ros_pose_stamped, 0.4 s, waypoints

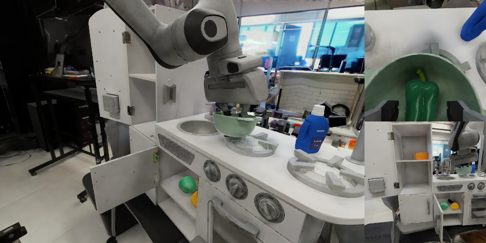R 712 -119 352, 13 -25 -96, -45 -88 17, 49. Camera 245 -278 484, 77 55 -32, 59 -81 3
pose: {position: {x: 0.7121, y: -0.1191, z: 0.3517}, orientation: {x: 0.964, y: -0.223, z: 0.095, w: 0.108}}
gripper: {position: 0.0492}

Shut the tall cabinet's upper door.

pose: {position: {x: 0.6706, y: -0.0627, z: 0.4017}, orientation: {x: 0.959, y: -0.263, z: 0.083, w: 0.068}}
gripper: {position: 0.0514}
